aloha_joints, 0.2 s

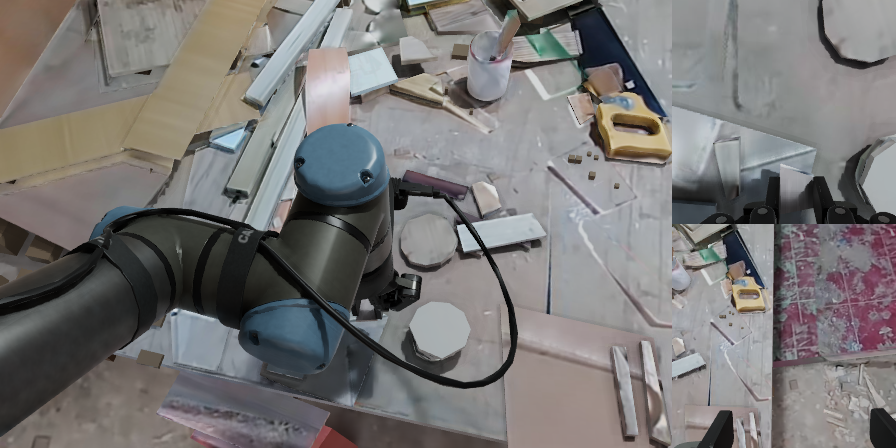R joints -72 -54 -111 -78 84 15, 372 -321 430, 47 2 -88, 1 -100 -2, 88. L joints -93 -84 -139 -48 91 -8, 332 119 63, 1 0 -100, 7 -100 0, 25. Camera 77 -2 767, 44 23 -86, 25 -96 -13
[-1.632, -1.474, -2.426, -0.835, 1.585, -0.134, 0.28, -1.260, -0.946, -1.940, -1.369, 1.470, 0.270, 1.00]

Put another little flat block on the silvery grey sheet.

[-1.605, -1.523, -2.491, -0.730, 1.582, -0.149, 0.00, -1.260, -0.946, -1.940, -1.369, 1.470, 0.270, 1.00]
